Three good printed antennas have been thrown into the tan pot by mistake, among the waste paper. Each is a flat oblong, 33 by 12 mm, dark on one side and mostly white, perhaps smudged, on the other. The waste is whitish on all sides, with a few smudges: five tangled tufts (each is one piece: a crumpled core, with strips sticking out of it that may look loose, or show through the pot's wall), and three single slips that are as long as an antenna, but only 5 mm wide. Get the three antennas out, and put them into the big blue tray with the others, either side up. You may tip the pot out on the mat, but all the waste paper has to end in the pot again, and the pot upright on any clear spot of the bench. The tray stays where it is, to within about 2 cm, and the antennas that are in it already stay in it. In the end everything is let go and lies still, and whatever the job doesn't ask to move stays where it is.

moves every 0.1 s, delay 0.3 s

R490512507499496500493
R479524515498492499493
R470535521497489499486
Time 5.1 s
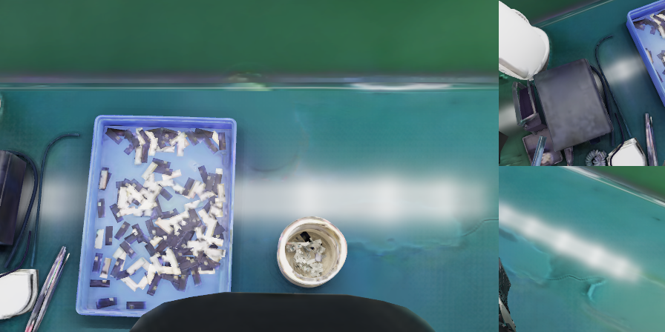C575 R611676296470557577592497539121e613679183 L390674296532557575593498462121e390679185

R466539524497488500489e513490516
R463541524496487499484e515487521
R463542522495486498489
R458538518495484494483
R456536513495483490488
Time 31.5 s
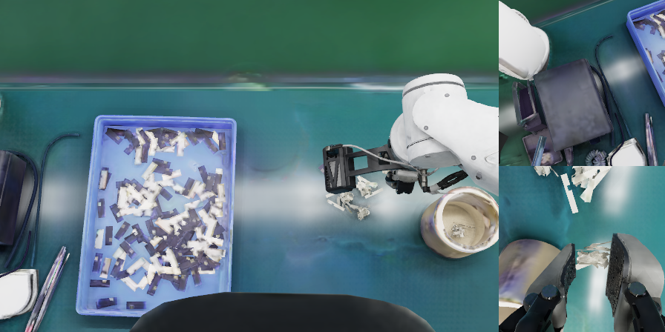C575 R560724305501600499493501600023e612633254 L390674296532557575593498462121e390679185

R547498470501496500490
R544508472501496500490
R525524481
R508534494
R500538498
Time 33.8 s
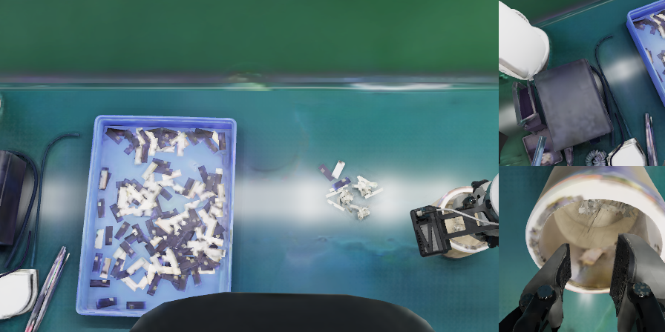C575 R586721287500600499481501598031e628633228 L390674296532557575593498462121e390679185

R452524520499494499505
R455534517499497499510
R457538517499499500508
R468539511499499500507
R479538507
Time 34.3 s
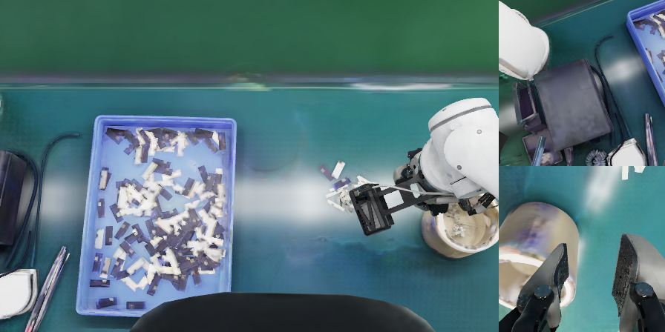C575 R565720298500600501467499594035e618627247 L390674296532557575593498462121e390679185

R491524501
R497509498
hold
hold
hold
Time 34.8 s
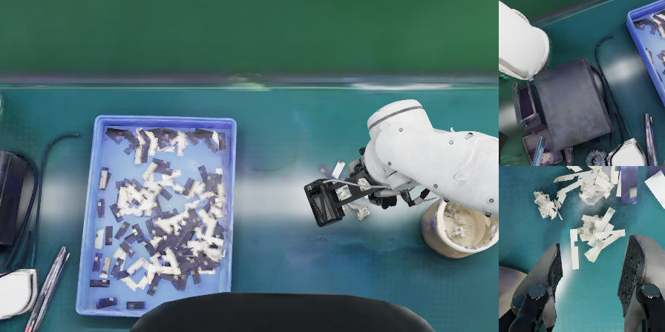C575 R551737304500600500466500594044e605635261 L390674296532557575593498462121e390679185

R500507500
R500515501
R501519500
R501519499
R501512499499500500460
R501505498499500500460
R501501499500500500470
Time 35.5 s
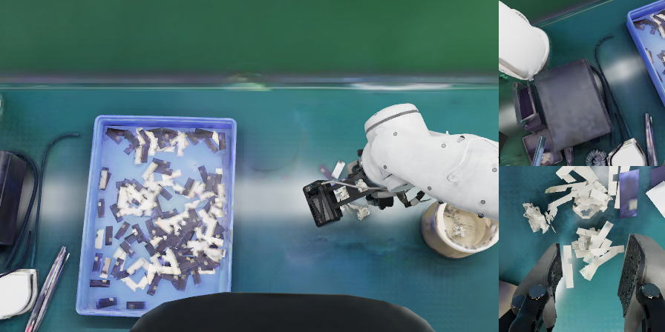C575 R551742304500600501466499594044e604638262 L390674296532557575593498462121e390679185

R500500499500500500479
R500500499500500500479
R500500499500500500479
R501492499
R501484500
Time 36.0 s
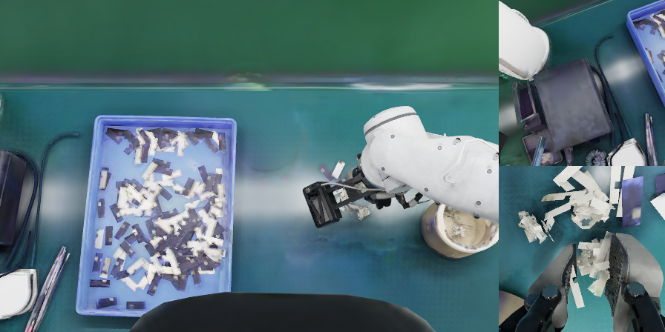C575 R551744304500600500466500594022e603638262 L390674296532557575593498462121e390679185

R500479502e501483500
R499479502e500482500
R500487502
R500495502
hold
hold
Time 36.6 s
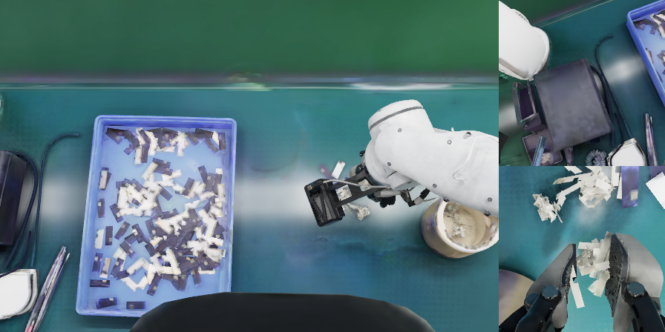C575 R551737304500600500466500594022e605633262 L390674296532557575593498462121e390679185

hold
R508488497500505500490
R515476493500510500490
R525466490500516500490
R532462486500521500490
R538464484501523500490
R540468482501523500490
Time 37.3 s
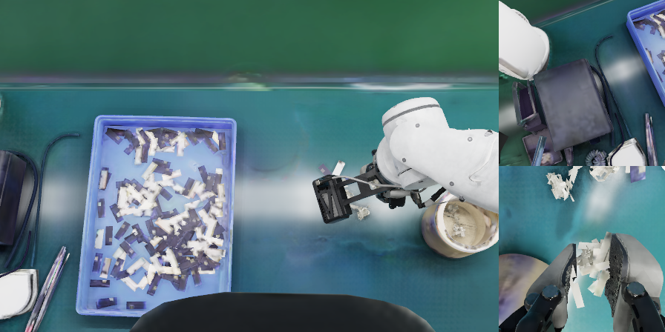C575 R556730301500600499476501597022e609630257 L390674296532557575593498462121e390679185

R544479479501522500490
R546488478501521500490e530516447
R542503478500519501490e523522453
R536513481500516502490
R520526487500509500490
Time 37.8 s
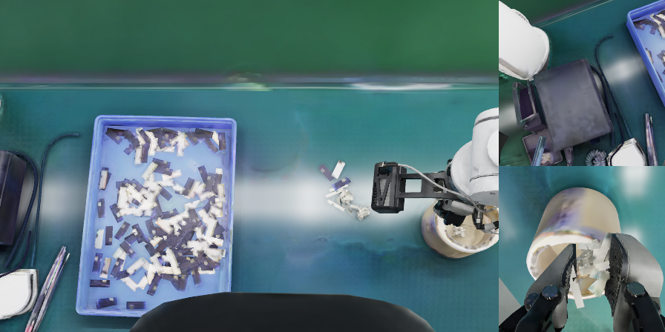C575 R577716292501600500516500599022e624626238 L390674296532557575593498462121e390679185

R506534495500503500490
R499536497
R500534498
R499520498499500500514
R500507498499500500507
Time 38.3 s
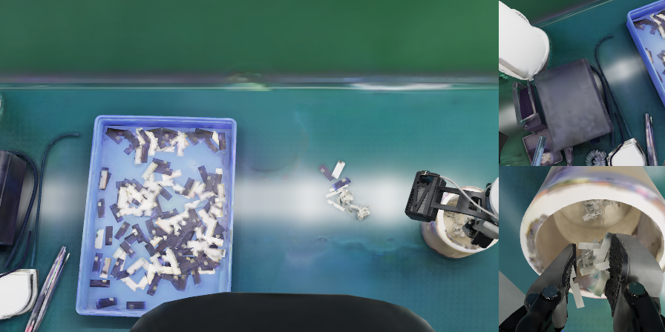C575 R588726286500600501534499594022e629633226 L390674296532557575593498462121e390679185

R500501500500500500505
hold
hold
hold
hold
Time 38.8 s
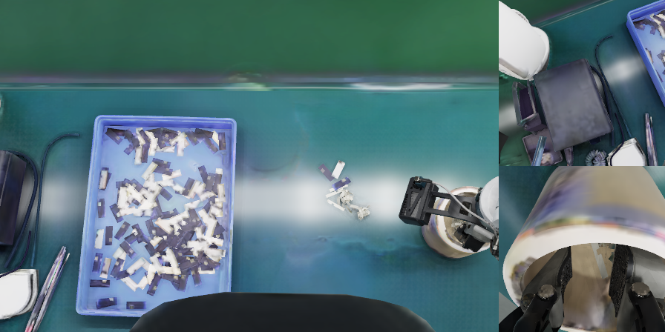C575 R588732286500600500534500594029e628634229 L390674296532557575593498462121e390679185

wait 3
R501485500
R502469499
R493457505501504500500
R485454508501508500500
R467471515502514500500
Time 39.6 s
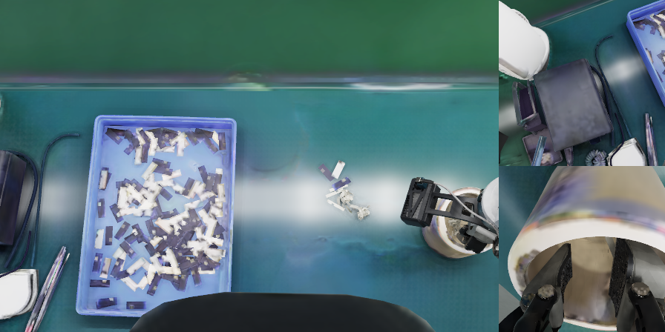C575 R588729285500600499534501594029e628633229 L390674296532557575593498462121e390679185

R453490519502519500500
R448505516500519500500
R450513516499519500500e473502547
R452520515499519500509e471510544
R452525513500518500509
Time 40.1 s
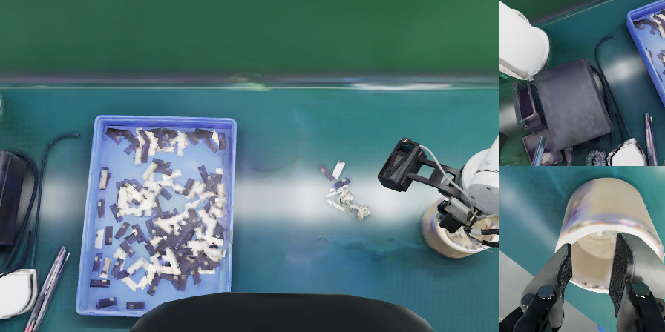C575 R574716291500600500557500582029e624629237 L390674296532557575593498462121e390679185

R454528512499517500511
R455530512499517500506
R467531509500511500505
R478532505499505500500
R491519501
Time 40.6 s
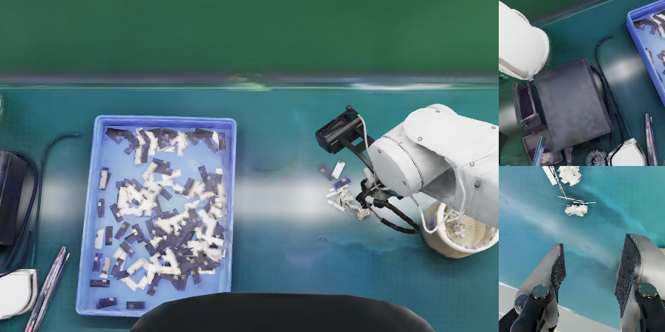C575 R550727299500600500583500556041e610633257 L390674296532557575593498462121e390679185

R497506500e499509500
Re503506498
hold
hold
hold
